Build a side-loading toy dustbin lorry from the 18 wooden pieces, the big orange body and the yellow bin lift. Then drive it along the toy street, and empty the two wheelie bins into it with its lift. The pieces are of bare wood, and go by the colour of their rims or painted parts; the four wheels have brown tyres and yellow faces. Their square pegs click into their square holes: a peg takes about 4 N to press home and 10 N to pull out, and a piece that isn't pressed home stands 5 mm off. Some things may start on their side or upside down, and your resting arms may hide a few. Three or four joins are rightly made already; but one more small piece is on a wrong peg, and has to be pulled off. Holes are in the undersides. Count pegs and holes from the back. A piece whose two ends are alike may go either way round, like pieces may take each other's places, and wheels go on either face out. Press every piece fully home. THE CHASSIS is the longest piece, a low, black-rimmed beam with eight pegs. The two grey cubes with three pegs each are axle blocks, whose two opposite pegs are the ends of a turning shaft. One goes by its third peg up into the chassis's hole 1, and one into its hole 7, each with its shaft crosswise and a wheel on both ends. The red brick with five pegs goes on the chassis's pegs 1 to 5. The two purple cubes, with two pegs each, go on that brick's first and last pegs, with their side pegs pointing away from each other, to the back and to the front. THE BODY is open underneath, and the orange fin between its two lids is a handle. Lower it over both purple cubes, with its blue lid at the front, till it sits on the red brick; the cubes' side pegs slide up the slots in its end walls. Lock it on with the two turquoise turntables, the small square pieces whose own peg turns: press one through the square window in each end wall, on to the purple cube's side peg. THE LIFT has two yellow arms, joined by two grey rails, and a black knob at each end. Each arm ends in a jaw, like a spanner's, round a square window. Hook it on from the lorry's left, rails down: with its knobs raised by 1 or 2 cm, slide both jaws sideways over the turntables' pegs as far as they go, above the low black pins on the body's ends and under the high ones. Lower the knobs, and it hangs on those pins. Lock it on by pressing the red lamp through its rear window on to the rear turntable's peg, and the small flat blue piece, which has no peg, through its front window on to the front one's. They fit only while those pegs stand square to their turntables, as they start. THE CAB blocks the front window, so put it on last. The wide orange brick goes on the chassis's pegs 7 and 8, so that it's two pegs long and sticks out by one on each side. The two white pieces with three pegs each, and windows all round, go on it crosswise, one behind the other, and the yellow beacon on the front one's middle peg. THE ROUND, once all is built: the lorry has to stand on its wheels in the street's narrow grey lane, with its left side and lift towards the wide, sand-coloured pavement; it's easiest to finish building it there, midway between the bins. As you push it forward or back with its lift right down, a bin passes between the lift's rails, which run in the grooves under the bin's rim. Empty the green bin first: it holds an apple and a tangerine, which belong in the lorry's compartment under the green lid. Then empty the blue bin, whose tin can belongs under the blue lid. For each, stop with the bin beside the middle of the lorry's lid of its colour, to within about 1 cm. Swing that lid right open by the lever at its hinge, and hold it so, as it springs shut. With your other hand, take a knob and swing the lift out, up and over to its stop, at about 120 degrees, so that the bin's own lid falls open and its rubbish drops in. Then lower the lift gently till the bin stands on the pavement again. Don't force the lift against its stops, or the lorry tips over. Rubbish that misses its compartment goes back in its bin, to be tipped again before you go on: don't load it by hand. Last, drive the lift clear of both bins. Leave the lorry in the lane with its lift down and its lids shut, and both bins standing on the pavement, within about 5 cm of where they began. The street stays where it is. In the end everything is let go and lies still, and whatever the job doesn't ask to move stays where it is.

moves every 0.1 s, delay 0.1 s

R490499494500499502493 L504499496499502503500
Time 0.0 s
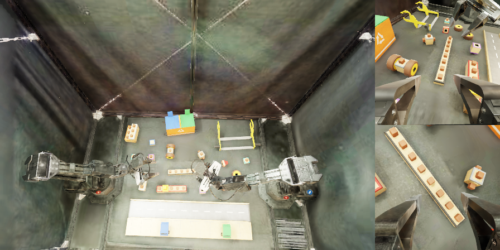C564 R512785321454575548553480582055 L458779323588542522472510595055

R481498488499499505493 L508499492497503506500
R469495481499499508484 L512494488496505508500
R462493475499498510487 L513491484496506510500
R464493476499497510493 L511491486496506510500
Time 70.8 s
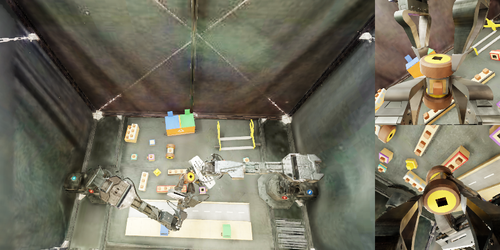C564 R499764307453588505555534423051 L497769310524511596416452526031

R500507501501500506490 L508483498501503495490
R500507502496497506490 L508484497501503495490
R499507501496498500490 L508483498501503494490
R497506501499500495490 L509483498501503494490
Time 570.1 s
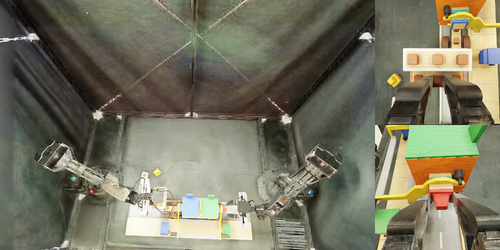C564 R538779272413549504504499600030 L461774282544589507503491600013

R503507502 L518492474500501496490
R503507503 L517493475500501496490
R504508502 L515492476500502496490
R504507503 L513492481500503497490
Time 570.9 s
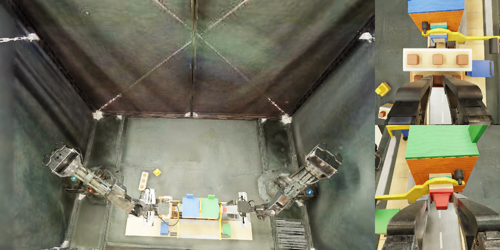C564 R538779272413549504504499600030 L467775274545589508502490599013

R503507502 L512497492499502496490
R503506502 L511499493498501497490
R504507502 L509496493498501497490
R504507502 L508493494498501496490
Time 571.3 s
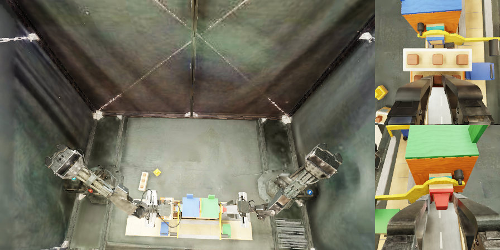C564 R538779272413549504504499600030 L468777273545589508503490599013

R503508502 L506493495499500497490
R503507502 L506492496499500497490
R504507502 L506492495499501497490
R504508502 L505492495499501497490
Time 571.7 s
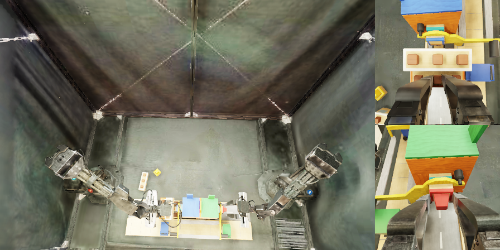C564 R538779272413549504504499600030 L468777273546589508502490599013

R504508502 L505493496499501497490
R503507502 L506491495499501497490
R504507502 L506492495499501497490
R504507502 L506491494498501497490
R503506502 L507491494498501497490
R503507503 L506491495499501497490
R503507503 L507492495499501497490
R504508502 L506492495499502497490
R503507502 L506492495499501497490
R503507502 L506491495499501497490
R504507503 L506492495499501497490
R504507502 L506492495499501497490
R503507502 L507491495499501497490
R503507502 L506492495499501497490
R504508502 L505492496499501497490
R503506502 L505492495499501497490
R503507502 L506491495499502497490
R504507502 L506492495498501497490
R504507502 L506492495499501497490
R503507503 L509495493498501498490
R503507502 L514496491497502498490
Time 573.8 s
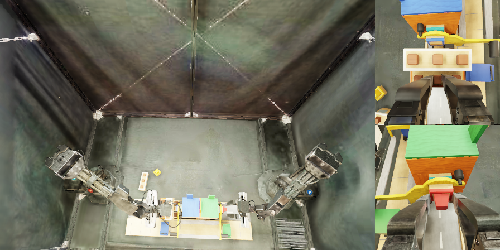C564 R538779272413549504504499600030 L469777273545589508502490600013

R503507502 L511499492497501499490
R504508503 L507501495
R504508503 L505500496
R504508502 L503502496
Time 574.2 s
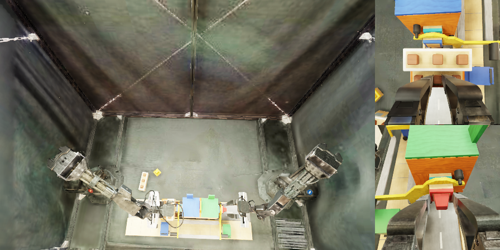C564 R538779272413549504504499600030 L470779271545589506502492600013

R503506502 L505500497
R502506502 L508495497
R501504501500500499490 L512493500
R500503498 L515492502500501497490
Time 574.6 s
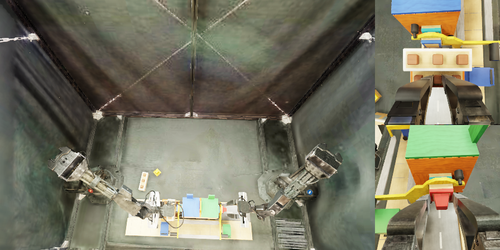C564 R538779272413549503503499600030 L471780272544589506502492600013

R501504499 L512493502500500497490
R501503498 L509493498499501497490
R501503498499499498490 L506493500500501497490
R502503496 L505493503500501497490
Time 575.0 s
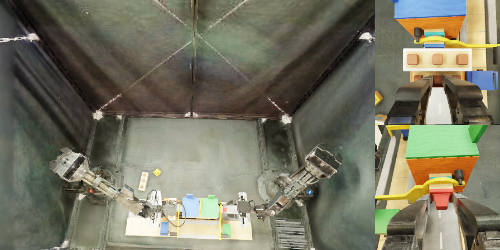C564 R538779272413549504504499600030 L472781273544590507502492600013

R503504496 L503494504
R503505496 L501495507500500498490
R503506497 L501494507
R503505497 L502493507
R503505497 L502495507
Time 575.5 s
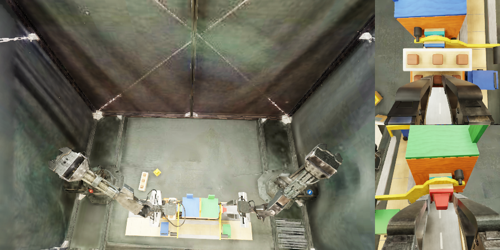C564 R538779272413549504504499600030 L472781273544589506502492600013

R502504497 L502497506
R503504497 L502496506
R503505497 L502496506
R503506500 L504494502497499501490
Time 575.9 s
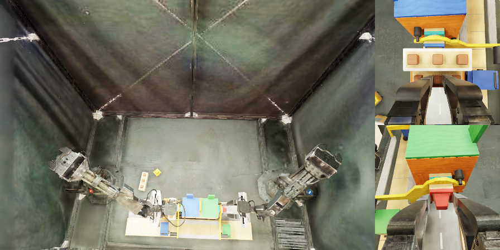C564 R538779272413549504504499600030 L472781273545589506502492600013

R503508503500500497490 L504494498494501504490
R503507504 L505493499494500504490
R505508505500501497490 L506492496495500505490
R504508505501502497490 L505493494496500507490
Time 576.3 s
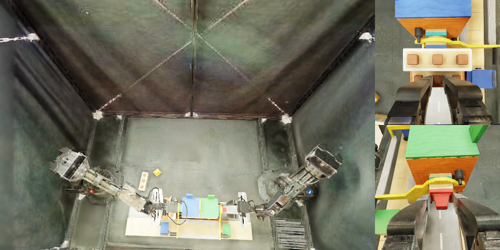C564 R538779271413549503503500600030 L472781273538592501502498600013

R505509505501501497490 L503494496495500501490
R505508504500501497490 L500496498493501495490
R504508504500501497490 L501496496496501496490
R505509505501501497490 L503492494499501498490
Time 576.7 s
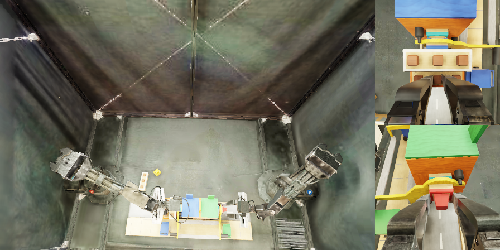C564 R538779272413549503503499600030 L472782273536593497502503600013

R504508504500501497490 L503491493
R505508505500501497490 L503493493
R504509504500501497490 L503493493
R505509505500501497490 L503494493
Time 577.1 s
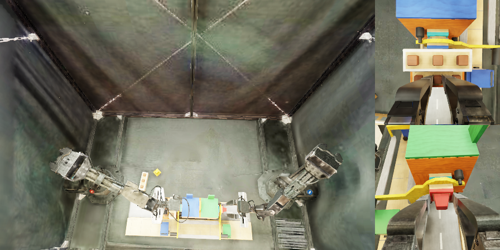C564 R538779272413549503503499600030 L472781273535593498502502600013

R505509504500501497490 L503493493
R504508504 L503493493
R505508505501501497490 L503493493
R504508504501501497490 L503494493
R504509505 L503493493
R505508505 L503494493
R504508505 L504492493499502498490
R504508505 L503493493
R504508505 L503493493
R504508504 L503494494
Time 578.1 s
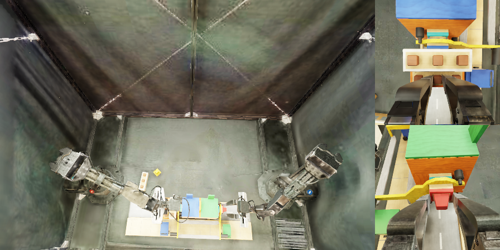C564 R538779272413549503503499600030 L472781273535594497502502600013

R504508505 L503494493
R505508505 L503494493499502498490
R504508505500501497490 L503494492499502498490
R505508504 L503493493499502498490
R504508504 L503493493499502498490
R505509505 L503494493499502498490
R505509505500501497490 L503494494
R505509505501501497490 L503494494
R504508505 L502494494
R504508505 L504493494499502497490
R505509504 L503493494
R505510504500501497490 L499500495500501500490
R506511505500502496490 L495507497501501502490
R506511505500502496490 L495506496
R506511505500501496490 L492508499498501500490
R506511504500501496490 L490510501497500499490
R506510505500501497490 L491508501
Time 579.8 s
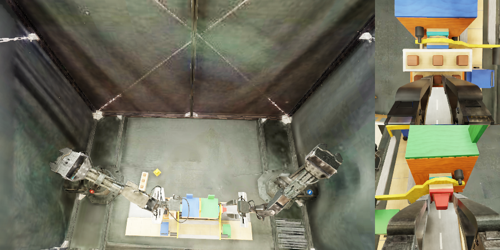C564 R538779272413549503503499600030 L472782273537593496501504600013

R506511505500501496490 L494508500499501506490
R506511505500501496490 L495510499500501511490
R506512505500501496490 L493510497505500510490
R506511505501501496490 L493508494509500506490
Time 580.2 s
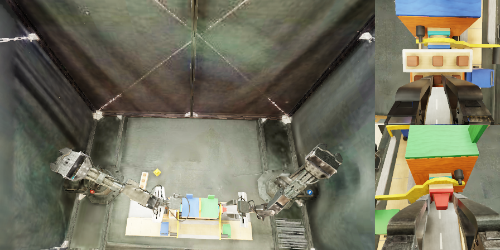C564 R538779272413549503503499600030 L472783274532595495501504600013

R506510505500501496490 L492507496506501502490
R506510505500501496490 L490507499501502500490
R506512505500501496490 L491507500
R506511505501501496490 L490507499
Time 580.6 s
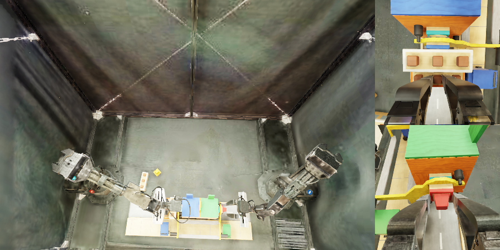C564 R538779272413549503503499600030 L472783273534594499501501600013

R506511506501502497490 L491507500
R506511505500502497490 L491508500
R506511506500502496490 L491507500
R506511506500501496490 L491507499
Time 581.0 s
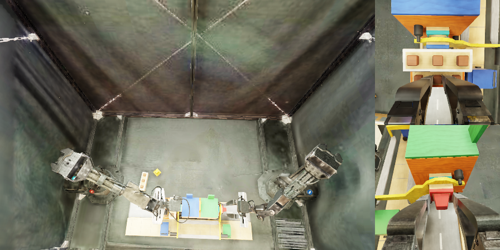C564 R538780272413548504504499600030 L472783273534594498501501600013

R506511505500501496490 L491507500
R506511505500501496490 L491508500
R507511505500501496490 L491507500
R506511505500501496490 L491507499
R506511505500501496490 L492506500
R506511505500502496490 L491510500500500503490
R506511505500501496490 L490514500501500504490
R506510504500501496490 L491512499500500505490
R506511505500501496490 L492511499499501506490
R506511505500501496490 L490511499499501504490
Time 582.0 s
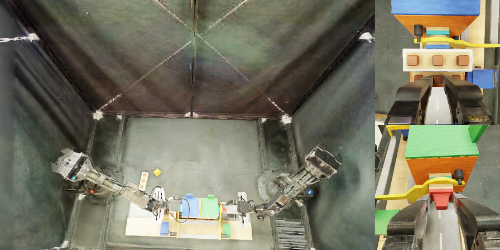C564 R538780272413549503504499600030 L472783273534594497502502600013

R506511505500502496490 L489511498500501501490
R506510505500501496490 L490511498503500502490
R506511504500501496490 L492510497505500504490
R506511505500501496490 L490511499503500505490
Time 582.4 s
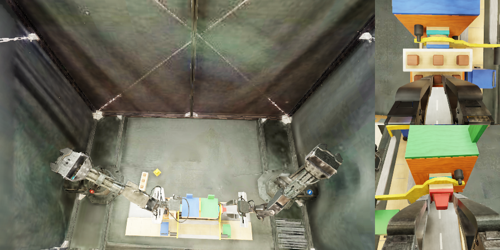C564 R538780272413549503504500600030 L472783273535594498501501600013

R506510504500501496490 L489511500501501505490
R507512505501501496490 L490511499500501504490
R506511506501502496490 L490510500500501504490
R506511505500501496490 L490511500500501504490
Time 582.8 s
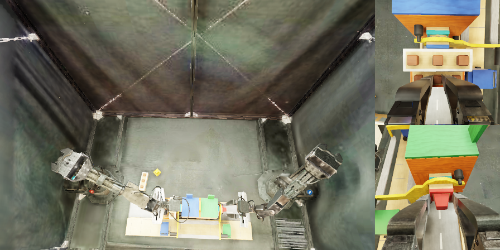C564 R538780272413549503504499600030 L472783273535594498501502600013

R506510504500501496490 L490511500501501504490
R507511505500501496490 L491510500501500504490
R506511506500502496490 L490511500501500504490
R506511505500501496490 L489511500501501505490
R506511505500501496490 L489511500501501504490
R506511505500501496490 L489511500501500504490
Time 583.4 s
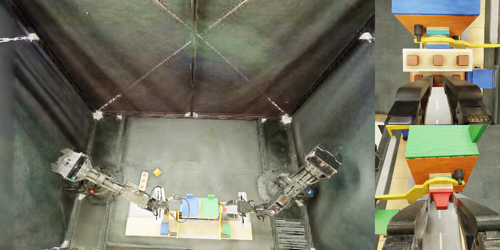C564 R538780272413549503504499600030 L472783273535594497501502600013

R506511505500501496490 L490510500501500504490
R504506503500501498490 L498498497500501500490
R502502501499501499490 L507487494498501496490
R502502502 L506489494498501497514
R502503502 L505490494499501498510
R502503502 L505490494499501497507
R501502501 L505491494499502497500
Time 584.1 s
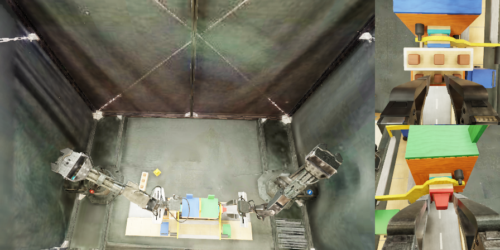C564 R538779272413549503504500600030 L472783273534594497501502600023

R502502502 L505492495499501497500
R502503502 L505491495499502496500
R502503503 L505491494499502497500
R502503501 L505491494498502497500
R502503501 L505491495499501497500
R502503501 L505491495499501497500
R501501502 L501481493499502497500
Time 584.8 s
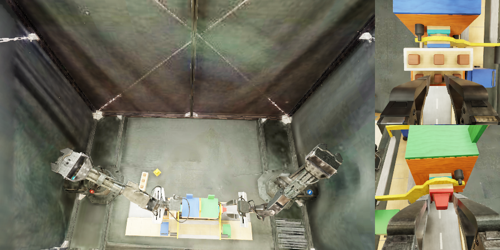C564 R538779272413549503504500600030 L472783274534594497501502600023

R501502502 L498471492499503497500
R501502502 L486472498499503498500
R502503501 L474480505499504500500
R502503502 L474487505500503500500
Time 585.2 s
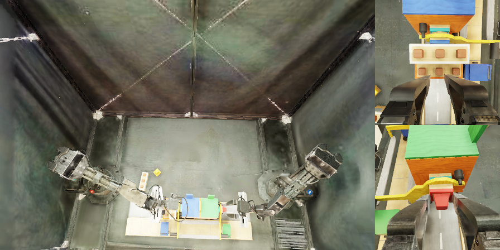C564 R538779272413549503504500600030 L467777275532595497502502600023

R502503502 L471495508500504501500
R502503501 L466501511500504503500
R502503502 L463501513500505503500
R502503501 L475500509500503501500
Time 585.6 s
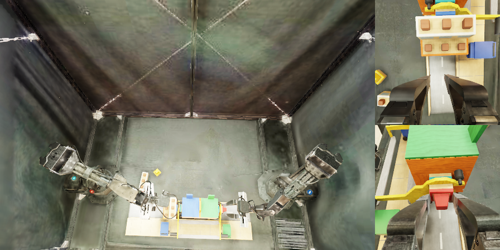C564 R538779272413549503504500600030 L455777279528596496507502600023

R502503501 L475501509500502502500
R502503502 L469503512501503503500
R501503501 L466503514501504503500
R502503502 L475503510500503502500
